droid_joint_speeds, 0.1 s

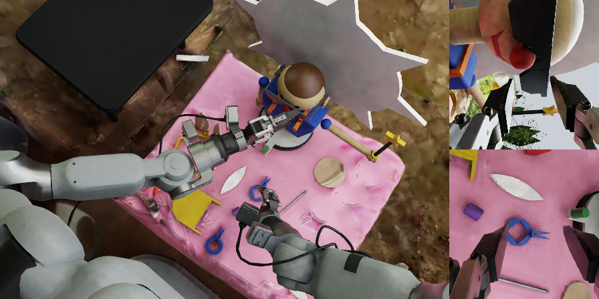R joints 28 70 -114 113 51 -19 23, 353 60 112, 34 50 -80, 85 19 48, 56. L joints 61 -45 12 -106 -127 -16 16, 521 98 277, 89 -45 -1, 0 -1 100, 35. Camera 158 -1 1275, 20 16 -97, 64 -77 0

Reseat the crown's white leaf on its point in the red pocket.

[0.00, 0.00, 0.00, 0.00, 0.00, 0.00, 0.00, 0.44, 0.28, 0.25, -0.06, -0.18, -0.06, -0.05, 0.19, 0.65]
